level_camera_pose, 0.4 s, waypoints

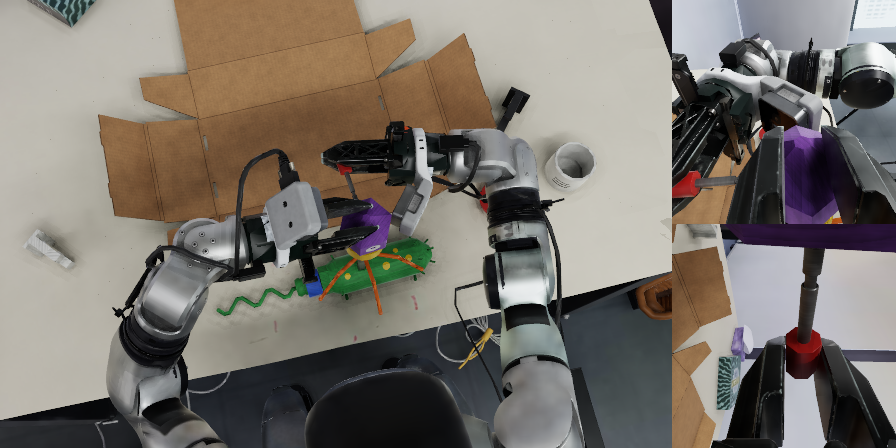R -5 711 281, -100 1 -3, 0 -100 -1, 13. L 31 678 200, 94 23 25, 25 1 -97, 20. Camera 933, 0 96 27, 100 0 0
R499678320400501497500400499013 L508669300594523525525501403020

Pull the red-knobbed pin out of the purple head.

R501679324400501497499400502000 L508671299594526524525499403020
